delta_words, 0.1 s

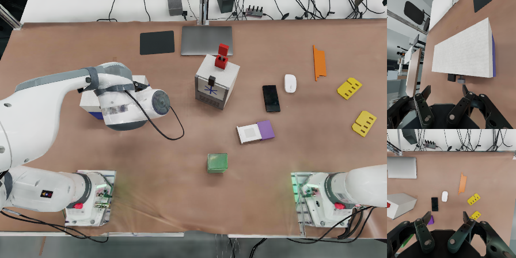R 570 484 587, -1 100 1, 100 1 1, 85. L -337 720 323, -69 68 25, 72 69 9, 84. Camera 933, -2 95 31, 100 2 0

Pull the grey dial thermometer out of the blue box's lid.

L right 7 down 31 near 25 tipaway 7 cw 7 tipleft 2
